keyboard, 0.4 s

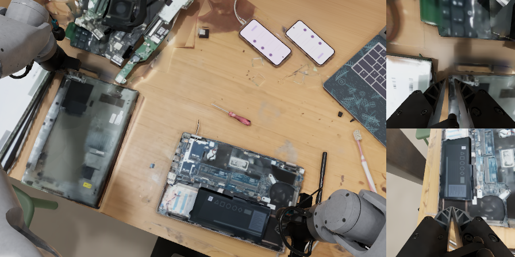R 198 935 -4, -37 93 -6, 29 18 94, 0. L -348 982 400, 1 100 0, 96 -1 -27, 17. Camera 997, 0 97 25, 100 0 0

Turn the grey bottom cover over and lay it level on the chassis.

L> r1 w1 x2
